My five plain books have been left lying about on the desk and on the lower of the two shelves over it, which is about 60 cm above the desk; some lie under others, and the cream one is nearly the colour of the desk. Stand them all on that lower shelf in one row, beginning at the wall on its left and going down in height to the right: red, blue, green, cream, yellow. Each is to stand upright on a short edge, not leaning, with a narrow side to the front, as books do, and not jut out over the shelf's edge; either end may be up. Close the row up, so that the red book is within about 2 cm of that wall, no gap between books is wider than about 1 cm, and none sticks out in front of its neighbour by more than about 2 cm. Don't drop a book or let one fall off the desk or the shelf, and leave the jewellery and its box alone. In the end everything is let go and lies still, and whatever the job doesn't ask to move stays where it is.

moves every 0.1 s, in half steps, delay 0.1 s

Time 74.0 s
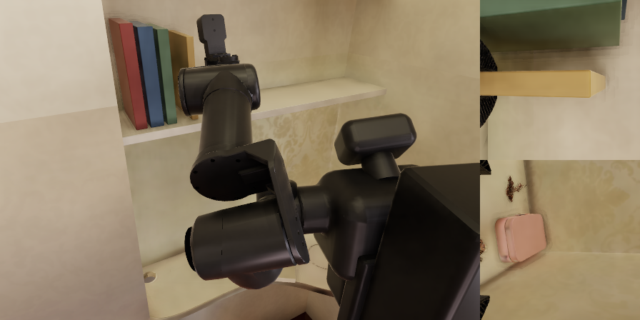C528 R621679467474528592596502527105e651626330 L466549454454519587588500547025e499563320

hold
hold
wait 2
L513500475
L527498448
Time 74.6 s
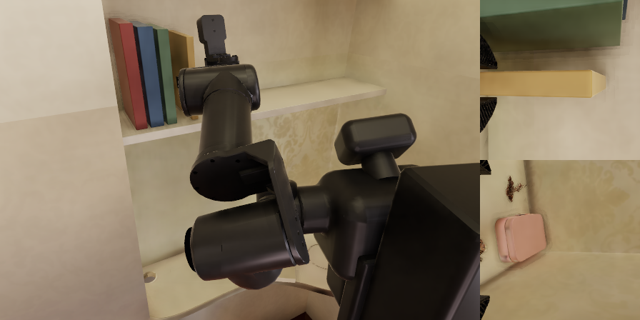C528 R621679467474528592596502527105e651626330 L466550453455520587589500546027e500565319

L532508439500504500500
L530524443499508498500
L518520463
L512532474500508497500e484556485
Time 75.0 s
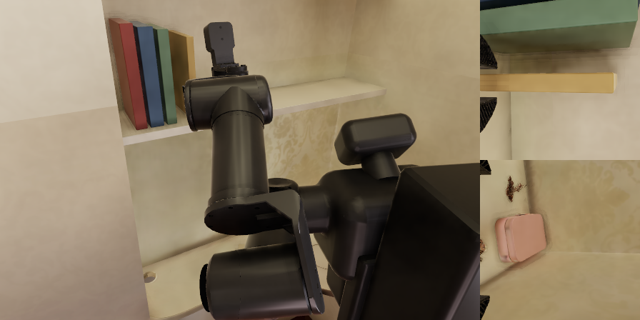C528 R621679467474528592596502527105e651626330 L472553442457520588590499544027e503576313

L512556474497514497500e473574484
L512554474497514497500
L510552475499512496500
L510562475497514497500
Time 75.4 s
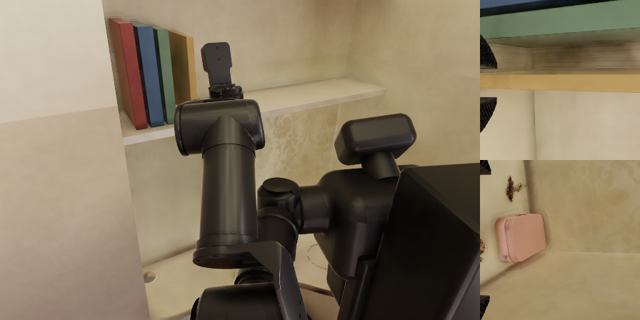C528 R621679467474528592596502527105e651626330 L474564437466523591594498535027e499589311

L510560478497514497500
L511560482499516496500
L510566484498516494500
L510566487496516495500
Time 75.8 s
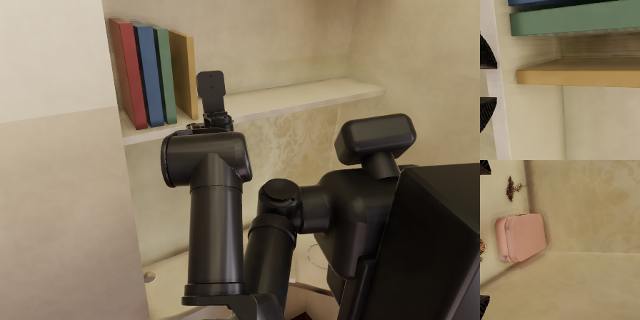C528 R621679467474528592596502527105e651626330 L476578433477526594597497525027e496604311

L509566492496516495500
L509568498495516494500
L510570499493516492500
L508570506493516492500
